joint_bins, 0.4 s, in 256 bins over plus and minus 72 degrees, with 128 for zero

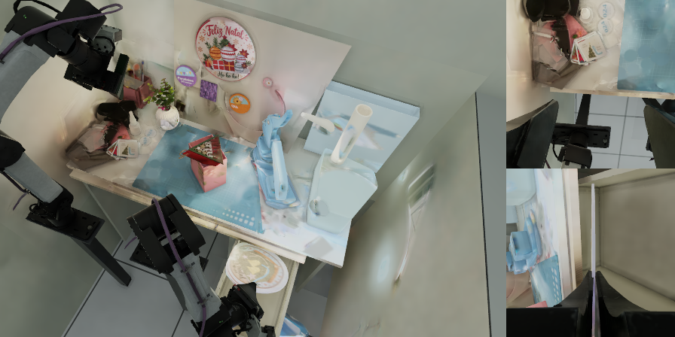R joints -123 97 35 -20 -60 -10, 5 -424 36, 68 -53 -50, -57 3 -82, 2. L joints -14 86 110 -86 -8 -13, 279 117 318, 49 2 -87, 2 -100 -1, 87. Camera -215 -409 958, 54 10 -84, 33 -94 9

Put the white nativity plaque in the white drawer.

141 132 113 165 132 149 0 128 128 128 128 128 128 255
